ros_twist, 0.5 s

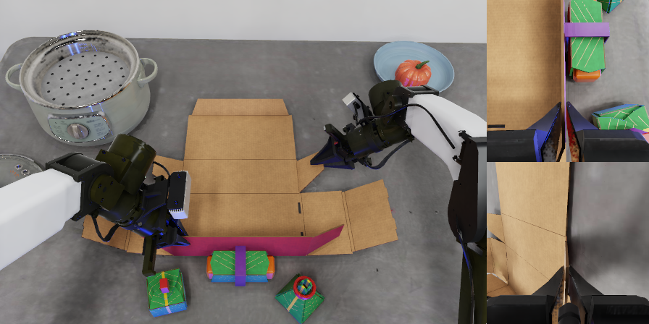R 458 -150 35, 2 74 -67, 2 -67 -74, 3. L 273 99 70, -1 -50 -87, -100 0 0, 2. Camera 1 9 689, 57 -1 -82, -1 -100 1

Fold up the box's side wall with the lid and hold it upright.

right_twist: {linear: {x: -0.012, y: -0.002, z: 0.015}, angular: {x: 0.00, y: -0.28, z: 0.07}}
right_gripper: {position: 0.000}
left_twist: {linear: {x: 0.001, y: 0.001, z: 0.000}, angular: {x: 0.00, y: -0.02, z: -0.02}}
left_gripper: {position: 0.000}
